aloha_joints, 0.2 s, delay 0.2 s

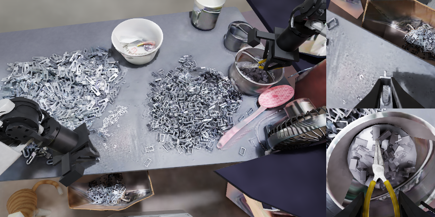R joints -71 -57 90 74 -7 -30 62, 665 -415 121, 10 1 -100, 97 -24 9, 42. L joints 17 46 -45 -107 -25 -24 77, 398 123 44, -19 -42 -89, -48 83 -29, 13. Camera 302 -55 559, 42 -4 -91, -3 -100 3
[0.302, 0.809, -0.785, -1.869, -0.439, -0.420, 1.335, 0.14, -1.236, -0.999, 1.569, 1.296, -0.117, -0.518, 1.090, 0.47]

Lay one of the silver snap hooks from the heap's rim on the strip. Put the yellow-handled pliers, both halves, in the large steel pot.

[0.314, 0.792, -0.803, -1.856, -0.457, -0.477, 1.335, 0.08, -1.158, -0.965, 1.523, 1.263, -0.083, -0.529, 1.024, 0.41]
